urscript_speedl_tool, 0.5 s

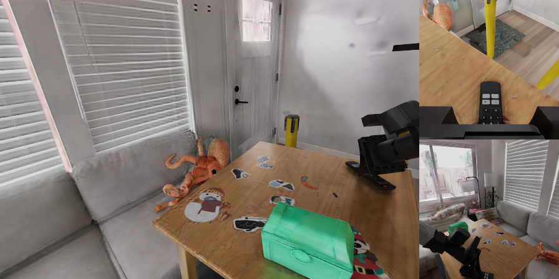R 446 344 512, -1 62 79, 100 0 1, 34. Camera 358, -3 36 93, 100 8 0

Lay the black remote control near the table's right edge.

speedl(in_tool([-0.001, 0.001, 0.000, 0.00, 0.00, 0.00]), a=5)
rq_move(175)
